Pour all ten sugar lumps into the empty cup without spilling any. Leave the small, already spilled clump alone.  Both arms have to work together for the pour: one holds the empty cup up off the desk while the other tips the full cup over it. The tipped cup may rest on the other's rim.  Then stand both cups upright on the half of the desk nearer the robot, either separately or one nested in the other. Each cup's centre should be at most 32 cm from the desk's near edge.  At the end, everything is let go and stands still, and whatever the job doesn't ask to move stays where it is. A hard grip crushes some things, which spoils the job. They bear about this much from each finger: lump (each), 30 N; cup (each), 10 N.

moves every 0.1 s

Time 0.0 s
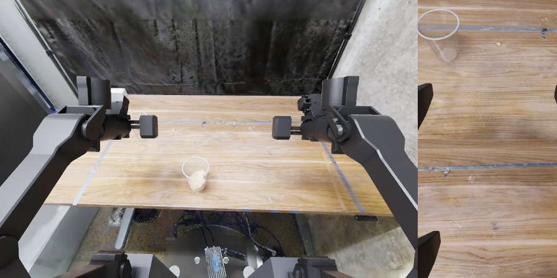C546 R566592350504566575600500495087 L443593354506565576600497495087

R489506498502497500500 L495506505502499500500
R479512496505493500500 L491512510503499500500
R463521491509487500500 L484521517505498501500
R453526487511484501500 L480527521507497501500
R448531484512482502500 L478531524509497501500
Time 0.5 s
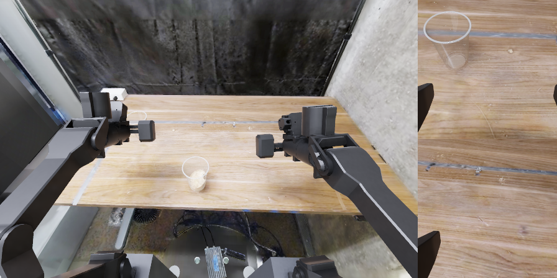C546 R553600347491558581599500511087 L437601360503560580600497498086

R449531482512482502500 L479530524509497501500
R451531480513482503500 L480530525509496501500
R451531479513482504500 L481530525510496501500
R452531477512482504500 L481530526511496501500
R452531476511482505500 L482529526511496501500
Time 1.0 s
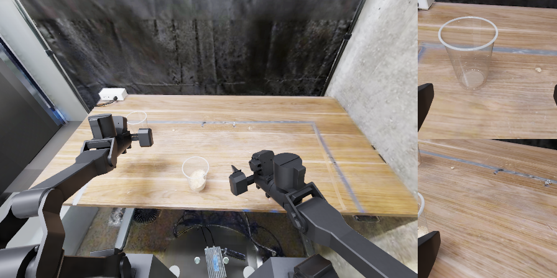C546 R526618335459537583590500544087 L426619374497544590600499504086

R453531476510482506500 L484529525512495501500
R454531476510482506500 L486527525513495502500
R459527478508485505500 L488524522511496501500
R464524481506487504500 L492520519510496501500
R473517487503490503500 L495514514508497501500
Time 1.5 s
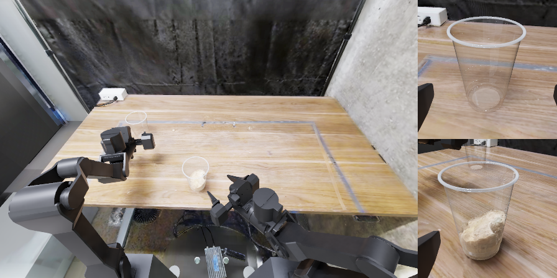C546 R506632324436522573575499566087 L421631385489526596599500511086

R480512491502493502500 L497510510507497501500
R490507495501497501500 L499504505504499500500
R497502498 L500501502
hold
hold
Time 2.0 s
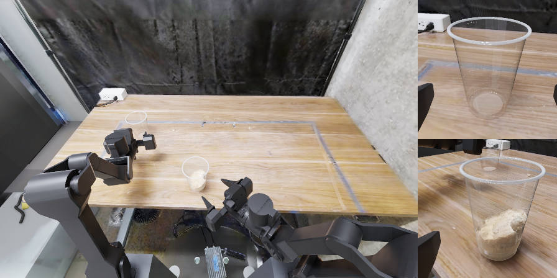C546 R502635323432521571572499570087 L420633387488521597599500512086

hold
R495504506 L498505508
R490509512 L496511516
R484513520 L495518525
R481516525 L494520532500499500500
R477515527500501500500 L493519536
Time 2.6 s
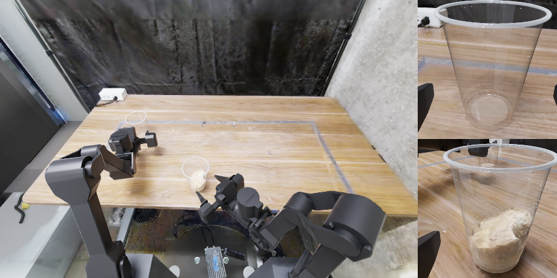C546 R496641331433521571572499569087 L418641398488521597599499513086

R476514528 L493517537
R478510524 L494512532
R482507520 L496508526
R487504514 L497504519
R490503510 L497503514
